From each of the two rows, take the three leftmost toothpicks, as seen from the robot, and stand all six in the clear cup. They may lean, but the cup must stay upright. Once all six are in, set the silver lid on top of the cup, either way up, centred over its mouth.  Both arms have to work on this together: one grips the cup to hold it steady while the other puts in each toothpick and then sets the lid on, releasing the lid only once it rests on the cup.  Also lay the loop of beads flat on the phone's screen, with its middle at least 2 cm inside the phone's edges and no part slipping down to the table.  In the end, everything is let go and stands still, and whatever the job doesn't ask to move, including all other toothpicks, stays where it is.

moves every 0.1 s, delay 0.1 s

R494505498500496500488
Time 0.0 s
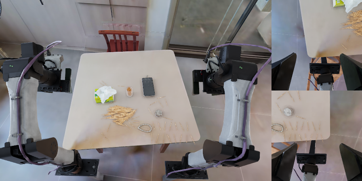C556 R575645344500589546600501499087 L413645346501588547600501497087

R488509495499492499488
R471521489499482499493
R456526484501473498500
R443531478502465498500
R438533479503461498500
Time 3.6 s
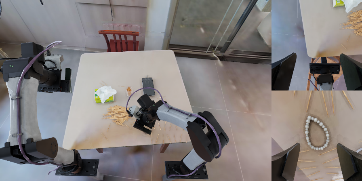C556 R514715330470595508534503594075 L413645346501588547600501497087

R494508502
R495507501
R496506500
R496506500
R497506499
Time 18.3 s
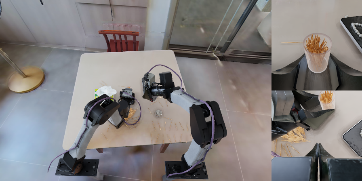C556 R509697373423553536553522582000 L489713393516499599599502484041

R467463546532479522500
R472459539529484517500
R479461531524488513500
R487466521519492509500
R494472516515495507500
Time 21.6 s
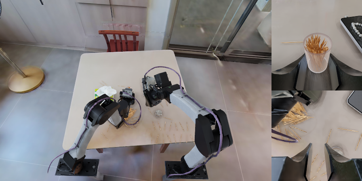C556 R517695357455582534578519559025 L489713393516499599599502484041

R533521442471533468500
R533531442470531468500
R530542452476524474500
R525544465484517480500
R520534476491510487500
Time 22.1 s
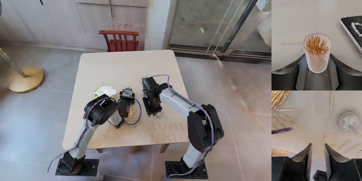C556 R521704343488598515596508528025 L489713393516499599599502484041

R517529480494506490500
R512518486497504493500
R510510488498503494500
R510507488498502494500
R511506486497502493500
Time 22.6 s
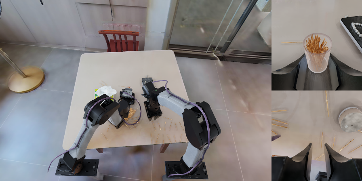C556 R523711341493599511597505522025 L489713393516499599599502484041

R512507485496502493500
R512506485496501493500
R510505486496501494500
R508503490497501496500
R506501492498500497500
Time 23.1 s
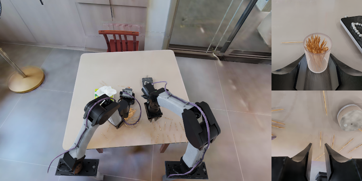C556 R524712339496599511598502521025 L489713393516499599599502484041

R505500494498500498500
R503499496
R501498498
R500498499
hold
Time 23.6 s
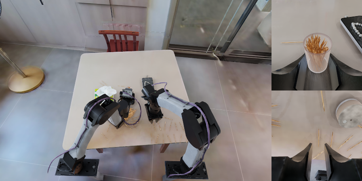C556 R525713337498600509598500520025 L489713393516499599599502484041

R499498500
R499498501
R499498501
R499498501
R499498501
R499498501
R499498501
hold
R499505502
R499512503
R499516504
R499520505
R498519506
